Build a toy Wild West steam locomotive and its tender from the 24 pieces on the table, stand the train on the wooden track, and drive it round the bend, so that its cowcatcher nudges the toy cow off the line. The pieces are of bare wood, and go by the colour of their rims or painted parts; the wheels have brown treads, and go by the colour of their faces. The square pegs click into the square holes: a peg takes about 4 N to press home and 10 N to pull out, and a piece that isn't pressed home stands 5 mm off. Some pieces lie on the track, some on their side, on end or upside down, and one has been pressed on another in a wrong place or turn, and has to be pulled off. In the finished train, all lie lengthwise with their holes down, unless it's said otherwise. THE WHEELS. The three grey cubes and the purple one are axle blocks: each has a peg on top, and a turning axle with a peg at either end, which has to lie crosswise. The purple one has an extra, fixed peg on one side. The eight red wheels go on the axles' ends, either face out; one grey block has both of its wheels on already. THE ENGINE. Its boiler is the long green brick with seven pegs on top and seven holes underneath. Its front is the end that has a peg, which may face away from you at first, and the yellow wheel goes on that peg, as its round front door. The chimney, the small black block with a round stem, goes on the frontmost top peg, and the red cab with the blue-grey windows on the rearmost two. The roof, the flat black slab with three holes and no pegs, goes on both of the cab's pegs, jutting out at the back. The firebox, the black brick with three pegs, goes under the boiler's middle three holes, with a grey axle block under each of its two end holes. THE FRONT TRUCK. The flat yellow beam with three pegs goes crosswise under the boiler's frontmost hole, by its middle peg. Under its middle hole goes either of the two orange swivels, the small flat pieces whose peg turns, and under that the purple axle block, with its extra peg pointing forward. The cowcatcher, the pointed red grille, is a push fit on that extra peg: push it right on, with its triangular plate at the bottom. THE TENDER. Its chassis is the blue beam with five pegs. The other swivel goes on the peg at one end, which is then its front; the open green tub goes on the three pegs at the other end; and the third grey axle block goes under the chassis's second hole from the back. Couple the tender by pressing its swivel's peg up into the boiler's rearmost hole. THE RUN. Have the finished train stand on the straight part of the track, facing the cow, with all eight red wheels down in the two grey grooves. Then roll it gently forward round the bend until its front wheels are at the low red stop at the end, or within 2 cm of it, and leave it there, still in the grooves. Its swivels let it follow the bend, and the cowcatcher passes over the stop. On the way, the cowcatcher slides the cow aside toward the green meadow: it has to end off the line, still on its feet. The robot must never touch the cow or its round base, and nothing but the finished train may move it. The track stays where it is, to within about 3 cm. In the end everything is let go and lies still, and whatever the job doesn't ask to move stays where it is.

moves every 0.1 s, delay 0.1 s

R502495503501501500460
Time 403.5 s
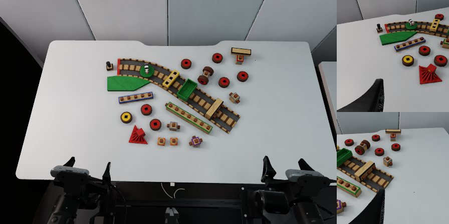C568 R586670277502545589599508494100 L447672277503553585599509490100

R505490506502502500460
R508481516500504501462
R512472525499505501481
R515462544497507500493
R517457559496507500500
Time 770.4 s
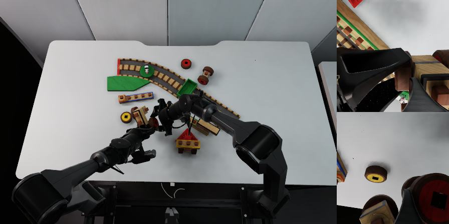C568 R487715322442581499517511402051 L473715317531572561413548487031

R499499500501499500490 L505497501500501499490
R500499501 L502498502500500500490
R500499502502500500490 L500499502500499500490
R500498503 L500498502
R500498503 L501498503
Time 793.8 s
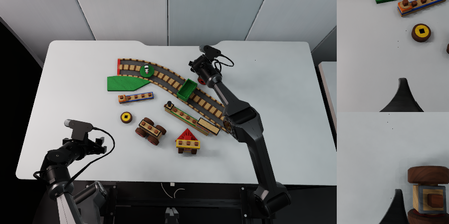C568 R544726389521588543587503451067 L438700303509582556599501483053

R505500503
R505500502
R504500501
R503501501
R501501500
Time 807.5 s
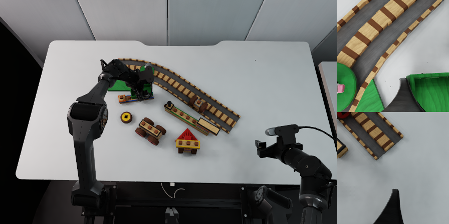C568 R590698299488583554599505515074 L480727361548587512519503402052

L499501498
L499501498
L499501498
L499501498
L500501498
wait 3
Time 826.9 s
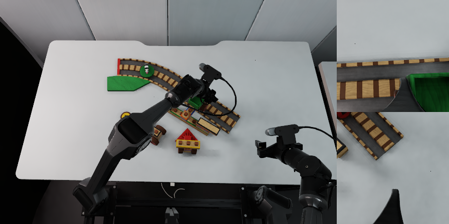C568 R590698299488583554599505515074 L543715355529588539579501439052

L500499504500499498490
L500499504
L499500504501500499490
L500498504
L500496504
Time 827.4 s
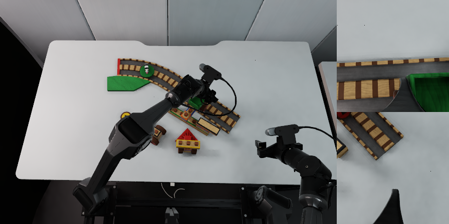C568 R590698299488583554599505515074 L543716355529588538579500439052

L499496504
L499496504
L499496504
L500496503
L500497502
L499498502
L499498501
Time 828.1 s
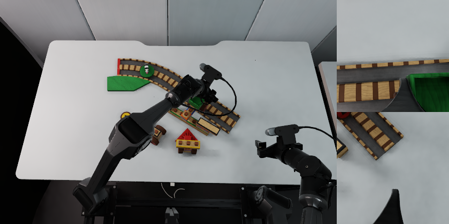C568 R590698299488583554599505515074 L543716355530587539579501438052

L499498501
hold
L500498500
L500498500
hold
hold
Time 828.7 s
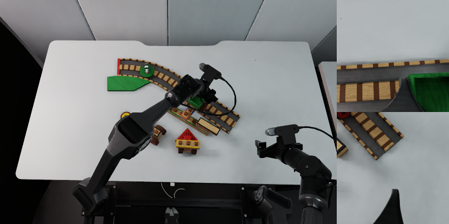C568 R590698299488583554599505515074 L543715355530587539579501439052

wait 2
L501501500
L501501500498500499490
L502502500
L501503500
L501504500
L501504500
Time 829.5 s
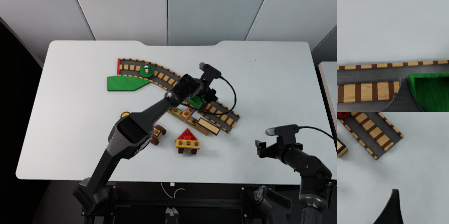C568 R590698299488583554599505515074 L543715355531587538579499439052

L500505500
L500505500
L500506500
L501505500
L501504500
L501502501501499500490
L501502501
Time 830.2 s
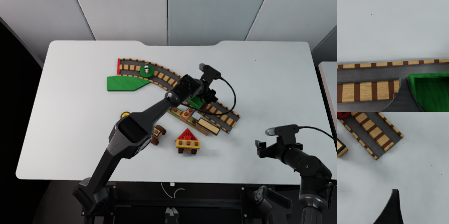C568 R590698299488583554599505515074 L543716355530588538579499439052

L501503501
L500504501
L500504500
L499504500
L499504499
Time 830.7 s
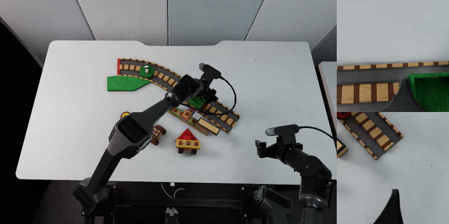C568 R590698299488583554599505515074 L544716356531587538580498440052

L500504499
L499504499
L499503500
L499502500
hold
hold
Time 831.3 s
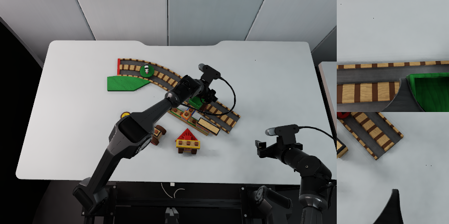C568 R590698299488583554599505515074 L543717356531587539580499440052

hold
L500503500
L500507499
L496519495497501504490
L491530491494501506490
L487540487492501509490
L483550483489501512490
L484548483490501511490
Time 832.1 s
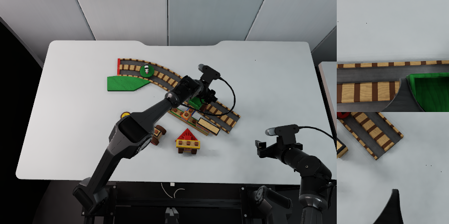C568 R590698299488583554599505515074 L543719356530588538580499440052

L484542485491502510490
L492521492495501505490
L500503499499500500490
L501501499500500499490
L502498500500500499490
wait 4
R502500499499501500500 L499497499499500501490
R504499499499503500500 L497494498
R508498498499506500500 L500480496
R511497498499508500500 L503466494499501499490
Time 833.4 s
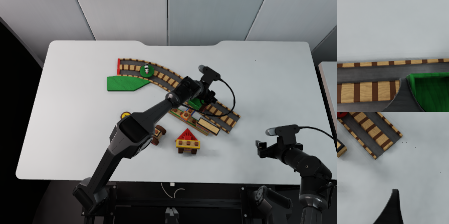C568 R591699298489584554599505512074 L543719355529588538580500439052

R517494497499511500500 L514446481502507495490
R521492497499514500500 L526431470505514490490
R525490495499517500500 L537424457508521485490
R527490494499519500500 L541428448508524484490
R530489492499521500500 L545440441508527483490
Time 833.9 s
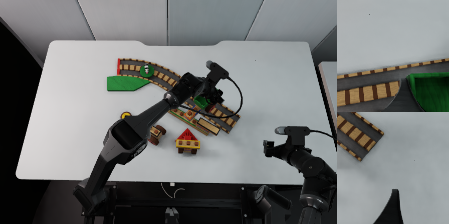C568 R598697296498585553600505495074 L549699346543583536569495428052

R531488491499522500500 L547449438508529483490
R531487489499522500500 L550461434509529482490
R531487487500523499500 L552470431510529482490
R530487485500523499500 L552485432510526482490
R529487484500523499500 L552497434510524483490
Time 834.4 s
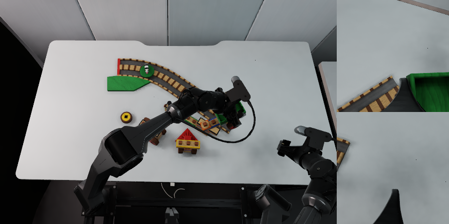C568 R609693292515585550593505464074 L567685319572567519533492406052

R528486482500523499500 L547521444509519488490
R528486481501523499500 L542542453507514493490
R526486481501523499500 L531564464503510500490
R524486481502522499500 L522575470502509504490
R521486482502520498500 L510561491500506504490
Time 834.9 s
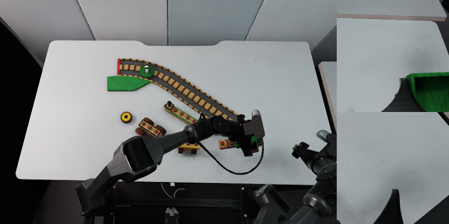C568 R620688283532585542575504434074 L583705296581558505507499400052

R519487482501518498500 L502544509500504502490
R516488484501515498500 L498520521
R514489486501513498500 L497502529500500498490
R511490489501510498500 L497495524
R509491490501509499500 L497497516
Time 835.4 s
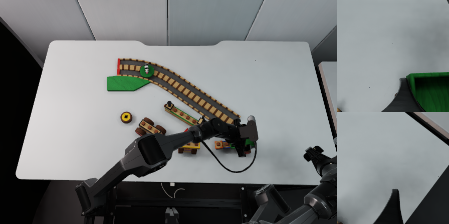C568 R625685278541584536561504421074 L582718302579561505506500400052

R507493493501506499500 L499497506499502498490
R505494495501504499500 L500496501499503498490
R503495498 L501496498499503499490
R502495500 L501496498499502499490
R501496500 L501496498
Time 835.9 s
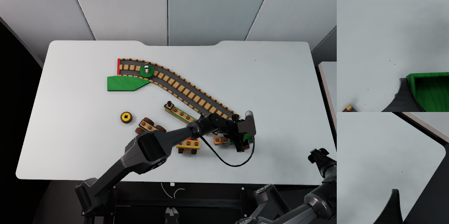C568 R627684275543584533555504417074 L582718306579561505507500400052

R501496500 L501496498
R501496500 L501496498
R501497500 L501496498
R501498500 L501497498
L501497498
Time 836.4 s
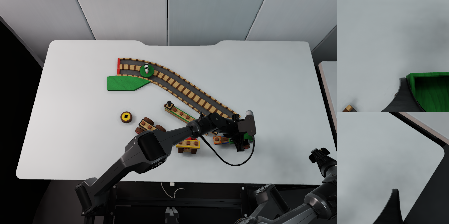C568 R627683275544583533555504417074 L582718305579561504506499400052

L501497498
L501497499
L501498500
L501498500
hold
hold
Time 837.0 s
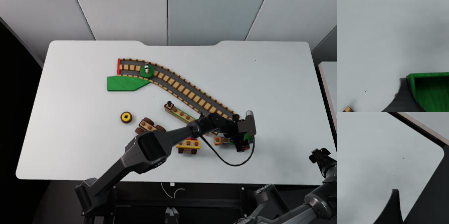C568 R627683275544583533555504417074 L582718305580560504505499400052

hold
R500499504500498500473 L500500500500500500524
R500498508500496500473 L500502501500500500524
R499497517499491500486 L500502501500500501516
R498498525498486500500 L499503500
R495501539497480502500 L499505500
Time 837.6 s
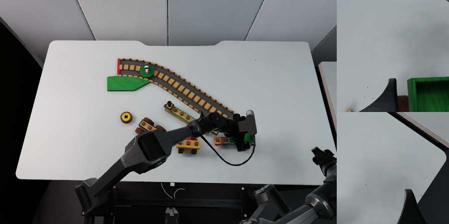C568 R627682279542583537561504421048 L583717306580560504505499400074

R492503549496475502500 L498506499
R486504557496472502500 L496503499500501501500
R481506560496470502500 L493501498
R475508560496471501500 L482493497
R470509558496471501500 L471486497
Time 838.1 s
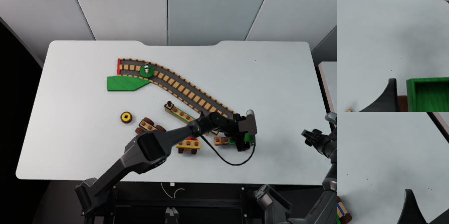C568 R622683301522587544587502451048 L581716305580560503505499400074

R465511555495473501500 L454476506500498501500
R462512552496473501500 L441470515499496502500
R457514548496474500500 L432473530499492502500
R454516545496475500500 L429477541499488503500
R451517541496476500500 L426483543500487504500
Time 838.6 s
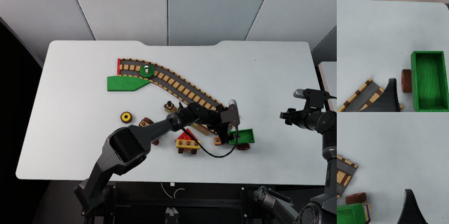C568 R608688322503591542599502487048 L559702314579561509513498401074

R449518537496477500500 L424486541499486505500
R446519533497477499500 L422487534498485505500
R444520529497477499500 L419488530498485505500
R443521525497478499500 L417490523497484505500
R442521521497478499500 L415492518497484505500
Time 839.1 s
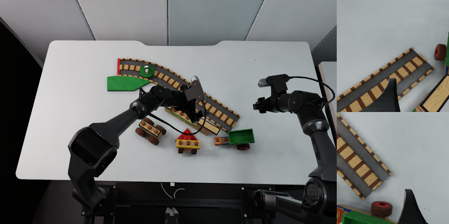C568 R587695336491593536598502521048 L528693332572564526535499406074

R441522517497479499500 L414494510497483505500
R440523513497479499500 L413496505496482505500
R439524509497480499500 L413498496496481505500
R439525505497480499500 L412500490495480505500
R439526501498480498500 L414504481494479505500
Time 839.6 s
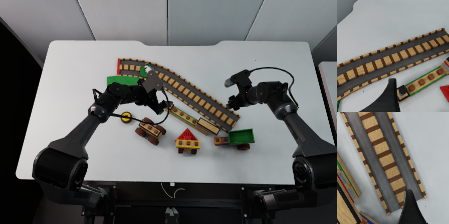C568 R563704342482595527587503549048 L493687337559568543559500419074

R439526498498480498500 L415506475494479505500
R440527494498481498500 L419510466493477505500
R441527491498481498500 L422513459493476505500
R442528486498482498500 L428519450492474505500
R443529483498482498500 L432523444491473504500
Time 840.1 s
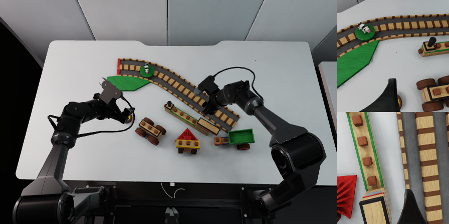C568 R541713341479596518572503569048 L462688328540574555581500441074

R449527483498484499500 L442528440490472504500
R455525484499486499500 L450531438490472504500
R470523489499491499500 L466529449492477502500
R481522493499495499500 L477525460494482501500
R491517496 L488518475496488500500
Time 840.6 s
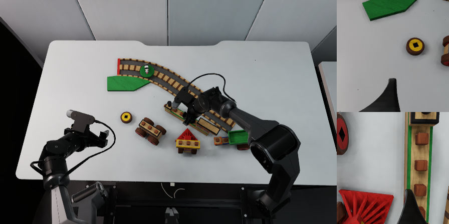C568 R522724336478597511557504582048 L439696307512581558598501478074

R495513499 L495513484497493500500
R497508499 L498510491497496500500
R498506499 L499508494497498499500
R498505498 L500507495
R499505498 L500507496
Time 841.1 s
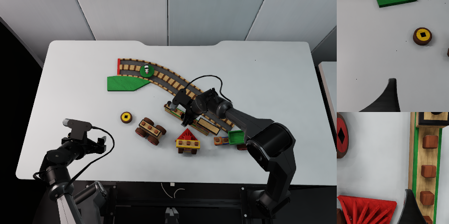C568 R522726336478597511557504582048 L438698304508582557599501484074

R499505498 L501507496
R499505498 L500507497
R499505498 L500506497
R499504498 L500504498
R500503498
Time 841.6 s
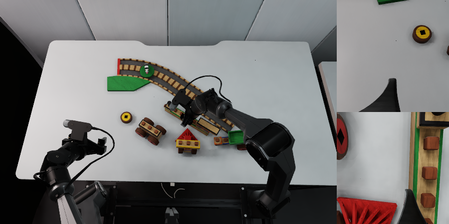C568 R521727336478597511557504582048 L438699303508582556599500485074

R500501498
hold
hold
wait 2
R499504502501500501500
R497507504
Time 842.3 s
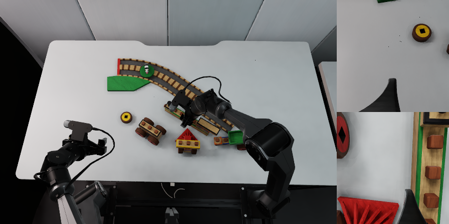C568 R521727336478597511556504582048 L438700302508582556599500485074

R496513504
R495517504
R495518504
R495516503
R496511503
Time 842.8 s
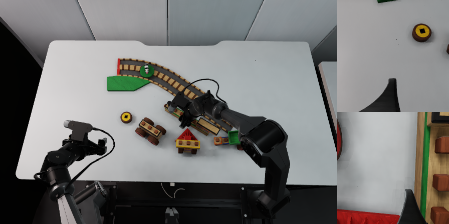C568 R520734337478597511557504582048 L438700302508582556599500485074

R497508503
R498505502
R498503502
R499501501500499500468
R499501501500499500468
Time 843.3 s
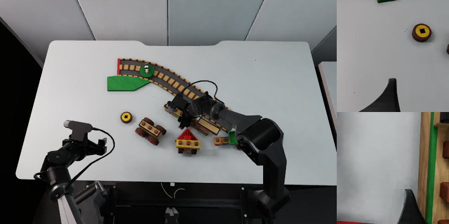C568 R519737337478597511557504582034 L438700302508582556599500485074

R499500501500499500483
R499500501500500500486
R499500501500500500485
R499500501500500500485
hold
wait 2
